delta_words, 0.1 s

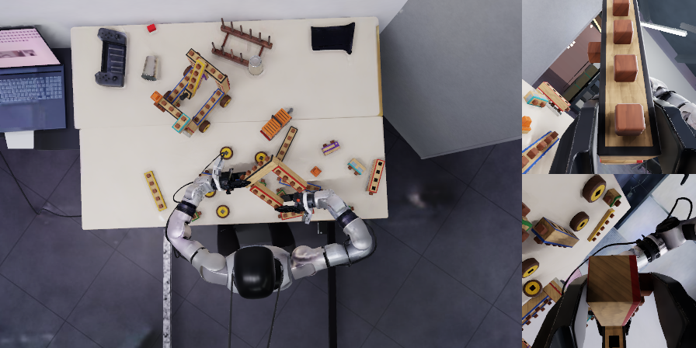R 64 1353 -45, -93 36 -12, -18 -69 -70, 43. L -40 1299 43, 93 -36 10, -19 -69 -70, 31. Camera 1505, 0 100 5, 100 0 0

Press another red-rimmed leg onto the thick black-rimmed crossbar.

R down 1 tipaway 0 close 43 L left 1 down 1 away 2 tipaway 0 close 31
